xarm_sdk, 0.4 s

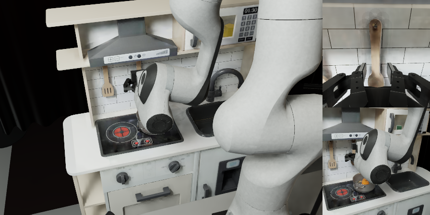R 543 163 157, 99 -5 -15, -5 -100 0, 38. Camera -401 340 738, 78 -20 -60, -26 -97 -1
arm.set_servo_cartesian([543.1, 163.3, 156.7, 179.3, -81.2, -2.4])
arm.set_gripper_position(377)

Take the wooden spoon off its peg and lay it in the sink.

arm.set_servo_cartesian([554.6, 162.4, 154.8, 179.0, -81.2, -2.0])
arm.set_gripper_position(339)
